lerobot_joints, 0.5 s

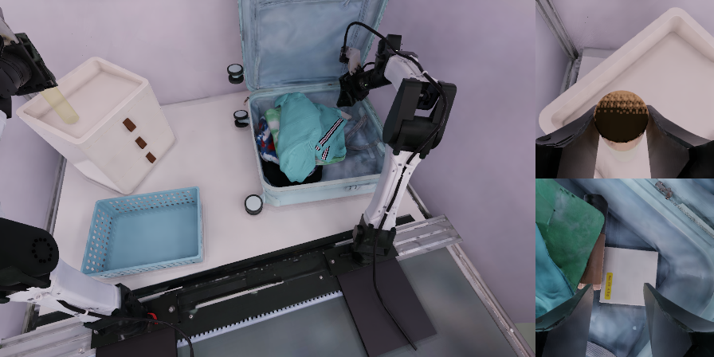R joints -25 122 106 -43 -37 -48, 493 -446 130, 62 37 -69, 54 -84 4, 43. L joints 7 98 106 -28 -2 1, 500 369 368, 93 13 -33, 13 -99 -2, 35. Camera -116 3 720, 51 -15 -85, -27 -96 0
{"right_j1.pos": -25.2, "right_j2.pos": 122.2, "right_j3.pos": 105.8, "right_j4.pos": -43.3, "right_j5.pos": -36.6, "right_j6.pos": -48.3, "right_grip.pos": 51, "left_j1.pos": 6.7, "left_j2.pos": 98.3, "left_j3.pos": 106.4, "left_j4.pos": -28.4, "left_j5.pos": -1.9, "left_j6.pos": 1.1, "left_grip.pos": 41}

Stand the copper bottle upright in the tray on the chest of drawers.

{"right_j1.pos": -27.0, "right_j2.pos": 125.2, "right_j3.pos": 101.7, "right_j4.pos": -46.8, "right_j5.pos": -41.2, "right_j6.pos": -62.0, "right_grip.pos": 50, "left_j1.pos": 7.0, "left_j2.pos": 95.7, "left_j3.pos": 101.3, "left_j4.pos": -23.2, "left_j5.pos": -1.6, "left_j6.pos": 1.0, "left_grip.pos": 0}
